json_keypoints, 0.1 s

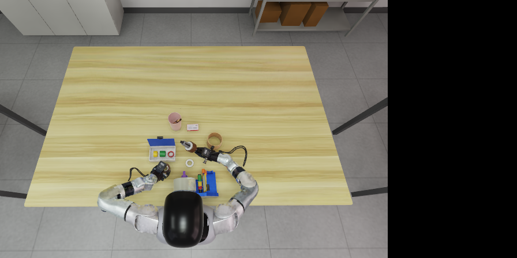R 336 -47 78, 41 83 -39, -91 36 -19, 20. L 249 126 36, 56 -32 -76, 50 87 1, 52. Camera 14 -26 1101, 40 0 -92, 0 -100 0
{"right": {"points": [286.9, -146.0, 125.2, 353.7, -54.0, 82.0, 317.4, -39.7, 74.5]}, "left": {"points": [181.3, 164.5, 127.0, 266.8, 157.2, 35.9, 231.1, 95.3, 35.3]}}

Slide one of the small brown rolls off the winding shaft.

{"right": {"points": [287.0, -145.9, 125.5, 344.7, -50.4, 80.3, 326.4, -43.2, 76.5]}, "left": {"points": [177.7, 163.0, 122.5, 266.9, 163.0, 31.1, 222.8, 87.0, 30.2]}}
